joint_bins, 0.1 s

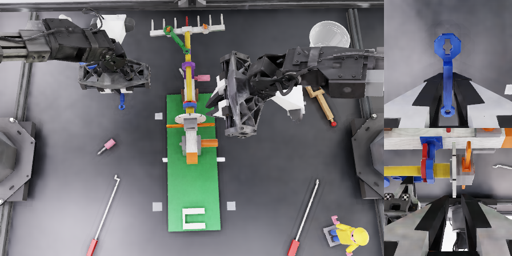R joints -14 -3 28 15 31 154, 71 -36 171, -1 58 -82, -100 -3 -1, 12. L joints 28 10 29 -1 52 -61, 156 166 50, -2 2 -100, 1 -100 -2, 8. Camera -156 -7 800, 29 1 -96, -1 -100 -1

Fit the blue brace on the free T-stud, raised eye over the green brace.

128 128 128 128 128 128 53 127 128 128 129 128 127 0
